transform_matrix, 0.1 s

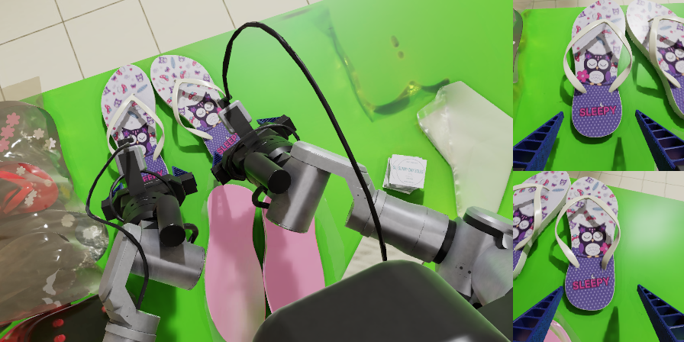R 458 -78 52, 63 14 -76, 22 -98 1, 97. L 459 101 52, 64 -8 -76, -11 -99 0, 96. Camera 149 29 1171, 21 -10 -97, -42 -91 0
right matrix: 0.743 0.220 0.633 0.458 0.173 -0.976 0.136 -0.078 0.647 0.008 -0.762 0.052; gripper: 0.097
left matrix: 0.757 -0.113 0.644 0.459 -0.083 -0.994 -0.076 0.101 0.648 0.004 -0.761 0.052; gripper: 0.096

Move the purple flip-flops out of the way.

right matrix: 0.750 0.211 0.627 0.461 0.166 -0.977 0.131 -0.067 0.641 0.006 -0.768 0.042; gripper: 0.096
left matrix: 0.757 -0.112 0.643 0.462 -0.083 -0.994 -0.075 0.103 0.648 0.004 -0.762 0.041
